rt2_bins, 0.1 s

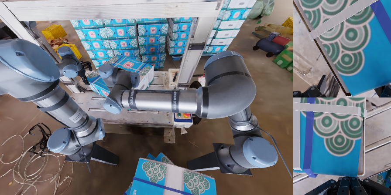R 297 223 139, 8 -4 -100, -38 -93 0, 0. L 505 589 134, 15 11 -98, -80 -57 -19, 88. Camera -115 3 757, 59 7 -80, 7 -100 -4

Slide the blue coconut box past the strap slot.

0 130 128 128 128 128 128 255 130 128 129 128 128 128 0
